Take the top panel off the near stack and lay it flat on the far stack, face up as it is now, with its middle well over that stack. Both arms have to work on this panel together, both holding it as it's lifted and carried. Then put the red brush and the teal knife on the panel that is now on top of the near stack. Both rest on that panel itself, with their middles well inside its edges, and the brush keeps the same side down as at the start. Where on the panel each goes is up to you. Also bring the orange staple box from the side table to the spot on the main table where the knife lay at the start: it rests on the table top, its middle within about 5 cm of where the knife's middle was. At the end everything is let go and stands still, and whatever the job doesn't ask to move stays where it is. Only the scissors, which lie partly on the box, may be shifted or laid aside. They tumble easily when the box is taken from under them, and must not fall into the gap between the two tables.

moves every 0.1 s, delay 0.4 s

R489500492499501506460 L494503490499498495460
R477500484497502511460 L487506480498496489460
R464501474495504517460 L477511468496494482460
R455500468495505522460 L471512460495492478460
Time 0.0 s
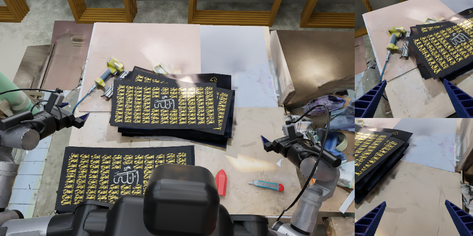C565 R608753353475558577595499532104e599731243 L401725368534561571589502455103e374692253

R450501464495505525471 L466514455494490475472
R449500462494505525487 L465514454494490474488
R448500462494506525500 L465515453494490474500
R448500462494506526500 L466515452495490474500
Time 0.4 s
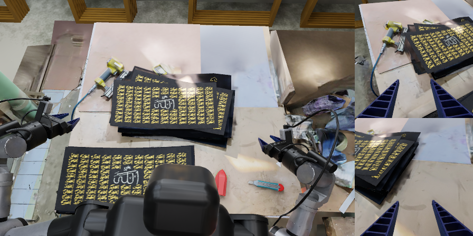C565 R593753344465554576593525526043e593734237 L393728356544556571590478462042e376698246

R447500462494506526500 L471516452495490474500
R447501462493505526500 L476518451494490474500
R446500463494505527500e458488453 L484518451494491474500
R447500463494506526500e458479450 L489519451494491474500
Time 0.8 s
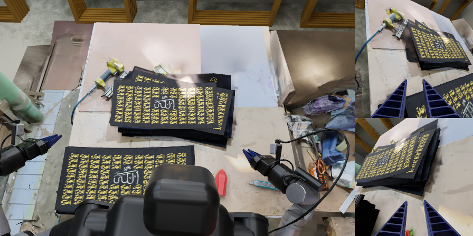C565 R570753329452543576578561515031e578739223 L380734336554544572578442477030e380706237

R469503476495503515500e477484469 L494513471496494485500e505504493
R490501493498501504500e501491487 L497506491498497496500e502500496
R482500487498502509500 L502506485498497491500
R481499486498502509500e490487482 L503507484498497491500e505504495
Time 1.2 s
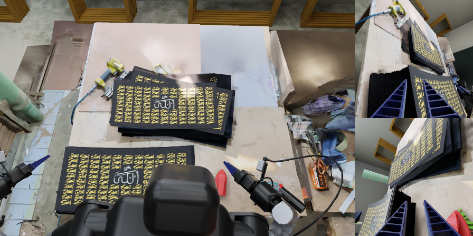C565 R548753315444528578549587504031e561738209 L372740317559530575553415492030e383709232

R492501494499501504500e507489488 L500507491498498496500e503502497
R482500487498501509500 L502506484498497491500
R472501479496502514500 L505510474497496486500
R483501486497502509500e494484484 L503510482498497491500e506505494
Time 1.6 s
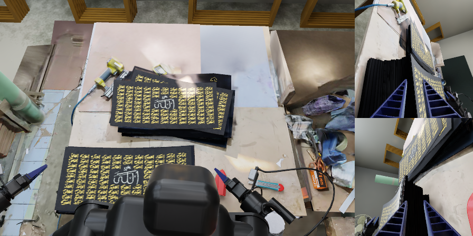C565 R541753310443524579539592500031e553732200 L372744310558526577543410498030e384711229

R485501489498502508500e502482484 L504507485498497492500
R483502487497502508500 L506507484498497492500
R484502488497502508500 L505509484498497493500
R492500494499501505500e501491493 L502503493499499496500
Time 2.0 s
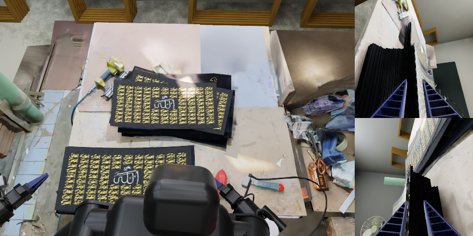C565 R534752306443518580527596498031e549727194 L373746304558521579531405502030e387713227

R497500498e508495496 L501502498
hold
hold
hold
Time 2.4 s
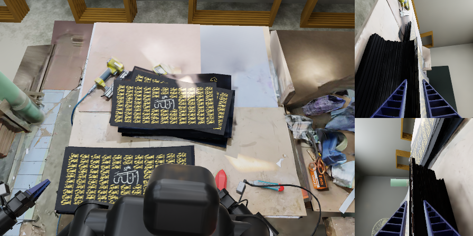C565 R528753302443514581517598495030e548722190 L374748298557518580523403505030e389714224

R496499499 L511497501500500500489
R492496498 L522493502500499500489
R490494499e513490493 L525495501501499501494
R491495499500499500500e520489493 L524498501
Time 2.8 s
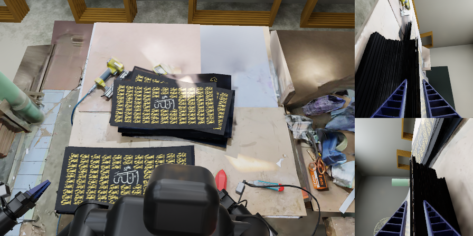C565 R528753302442514581517598495030e549721189 L374749298557518580522403506030e390715223

R491496497 L518501500e510497486
R494496499 L514502500e506495490
R497498500e512495498 L508503500499501500480
Re512496498 L503501500500500500480
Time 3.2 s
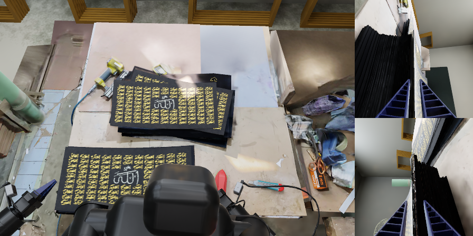C565 R525752301442515580517598495030e551719188 L384747299556517581522403505020e395715216

L500500500500500500493
hold
hold
hold
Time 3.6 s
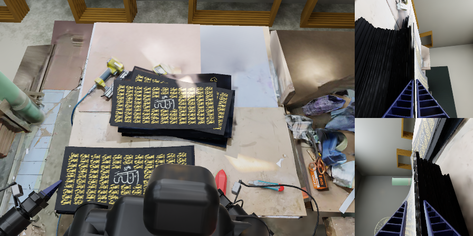C565 R524751301442515580517598495030e555717187 L387748299557517581522403505003e397715213

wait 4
L506491500
L511483500
Re516495499 L519487500
Re519494499 L524494501
L521497501
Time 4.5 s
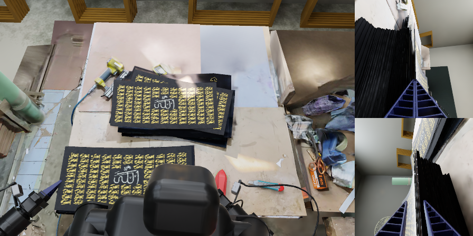C565 R523751301442514580517598495030e557716186 L388746299557518581522403506003e398714211

L516498501
R501500500500500499470 L508499500
R501500500500500499470e511496500 L502500500
R501501500500500500484e510497500
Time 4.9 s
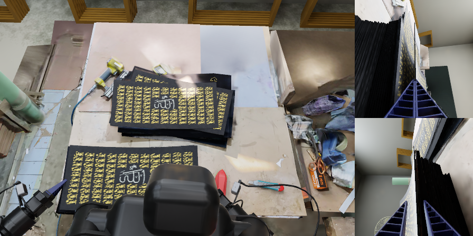C565 R523750301442514580517598495030e560715186 L396743299557518581523403505003e402713206

hold
hold
hold
hold
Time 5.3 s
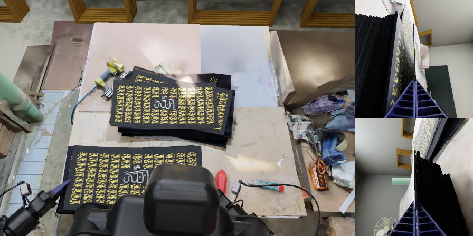C565 R523750301442514580517598495003e561715186 L398743299557518581523403505003e404713205

hold
hold
hold
R494491509 L495490509
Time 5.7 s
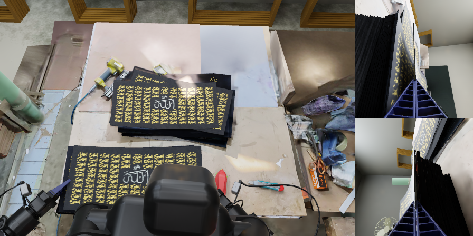C565 R523750301442514580517598495003e562715186 L398743299557518581523403505003e404713205

R489481518 L489480518
R489473536500500500497 L490474536500500501497
R493472549 L493475550498500500497
R505481558500500499497 L506486560498501500497
R516493561498500498497 L516500563497501501497
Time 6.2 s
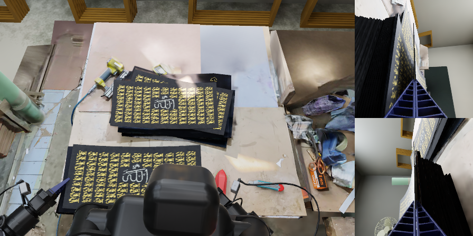C565 R521747304442515580517598494004e567718190 L396739302556518581522403506003e401712208

R522503562497500498498 L523507563496501500497
R523505561497500498498 L524507562496501500497
R524507561496500498498 L525509563495502500497
R524506561496501499498 L525508563495502500497
